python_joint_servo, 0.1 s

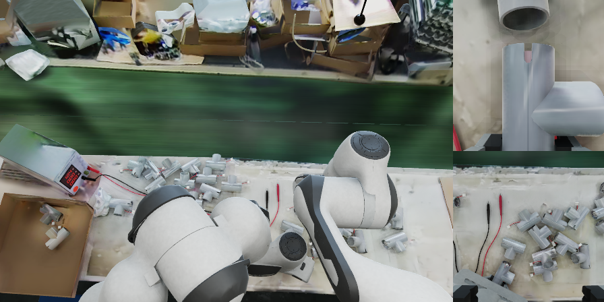R joints -1 -37 0 -158 0 120 46, 329 -235 305, -3 -1 -100, -2 -100 1, 74. L joints -41 24 -14 -149 31 170 -11, 198 -134 23, -1 0 -100, -48 -88 0, 32. Camera 57 17 1114, 44 2 -90, 3 -100 -1
right.servo_j([-0.013, -0.651, -0.001, -2.762, -0.005, 2.086, 0.799])
right.gripper.move(0.074)
left.servo_j([-0.711, 0.413, -0.240, -2.596, 0.546, 2.972, -0.189])
left.gripper.move(0.032)

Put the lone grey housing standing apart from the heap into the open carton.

right.servo_j([-0.011, -0.628, 0.000, -2.768, -0.005, 2.116, 0.793])
right.gripper.move(0.067)
left.servo_j([-0.597, 0.298, -0.365, -2.648, 0.444, 2.903, -0.099])
left.gripper.move(0.026)
